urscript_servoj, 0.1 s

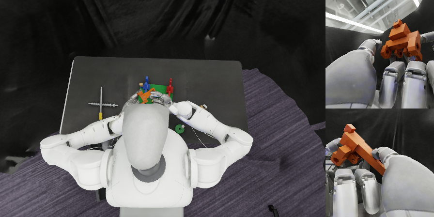R joints 38 -48 26 106 41 6 -19, 386 7 250, 32 68 66, 9 -72 69, 14, tips -36 -87 193, -34 -107 192, -17 -77 100, 3 -78 93, 23 -84 83. L joints 40 -58 9 114 12 10 36, 376 65 263, 30 -56 77, 62 -50 -61, 33, tips -46 74 199, -44 115 198, -20 75 101, 1 77 96, 18 80 85. Camera -9 -42 1240, 30 -2 -95, -2 -100 1
servoj([0.6549, -0.8431, 0.4516, 1.8521, 0.7082, 0.1000, -0.3298]) # right
rq_move(218) # right
set_thumb([-0.036, -0.087, 0.193]) # right
set_index([-0.034, -0.107, 0.192]) # right
set_middle([-0.017, -0.077, 0.100]) # right
set_ring([0.003, -0.078, 0.093]) # right
set_little([0.023, -0.084, 0.083]) # right
servoj([0.6998, -1.0208, 0.1522, 1.9886, 0.2079, 0.1693, 0.6304]) # left
rq_move(166) # left
set_thumb([-0.046, 0.074, 0.199]) # left
set_index([-0.044, 0.115, 0.198]) # left
set_middle([-0.020, 0.075, 0.101]) # left
set_ring([0.001, 0.077, 0.096]) # left
set_little([0.018, 0.080, 0.085]) # left

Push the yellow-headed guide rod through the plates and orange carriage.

servoj([0.6633, -0.8472, 0.4512, 1.8550, 0.6933, 0.0920, -0.3274]) # right
rq_move(255) # right
servoj([0.6939, -1.0257, 0.1484, 1.9818, 0.2008, 0.1813, 0.6355]) # left
rq_move(158) # left
set_thumb([-0.046, 0.074, 0.198]) # left
set_index([-0.043, 0.115, 0.198]) # left
